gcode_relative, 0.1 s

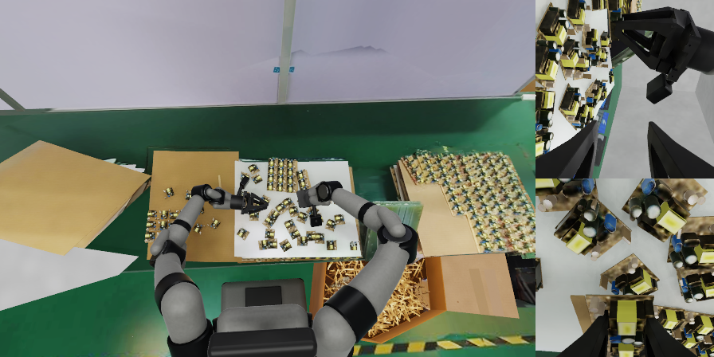R 449 -193 65, 25 3 -97, -12 99 -1, 23. L 422 -21 90, -11 -99 -12, -1 -12 99, 35. Camera 63 -5 1163, 40 -3 -91, -4 -100 1

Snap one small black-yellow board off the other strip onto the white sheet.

T1 G91 G1 X-13.2 Y1.1 Z2.4 A-0.1 B-0.1 C2.3 S0.0
T2 G91 G1 X-1.0 Y-5.0 Z0.5 A-1.4 B0.2 C-0.4 S36.4
